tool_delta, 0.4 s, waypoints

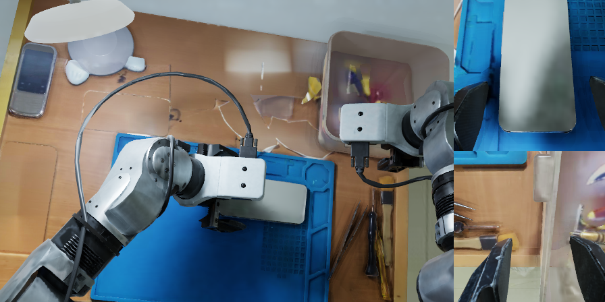R 305 642 168, 0 100 -1, 12 1 99, 41. L 114 675 107, 70 71 -8, -10 -2 -99, 73. Camera 697, 13 96 24, 99 -14 0

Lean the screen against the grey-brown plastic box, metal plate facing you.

R502501500500500500459 L500500500500500500441
